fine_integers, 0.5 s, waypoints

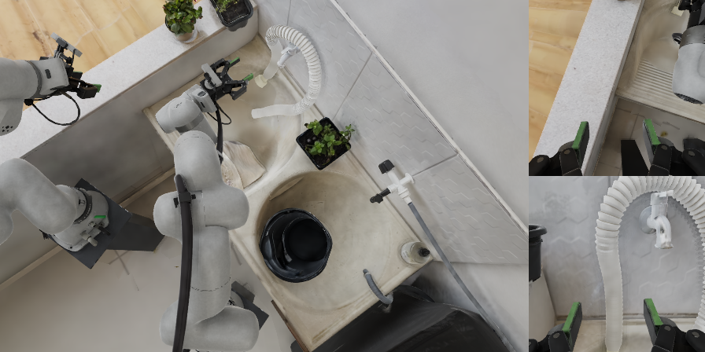R 710 99 213, 96 -29 -4, -29 -96 -1, 72. L 343 372 405, 48 2 -88, 2 -100 -1, 65. Camera 234 -316 1413, 17 12 -98, 57 -82 0
70979,9905,21308,21025,-3219,20281,7238,34335,37207,40452,-30340,-301,-7715,6488

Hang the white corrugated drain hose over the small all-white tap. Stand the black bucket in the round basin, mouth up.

71058,10034,21113,21010,-3199,20257,7185,34331,37197,40427,-30338,-302,-7706,6467
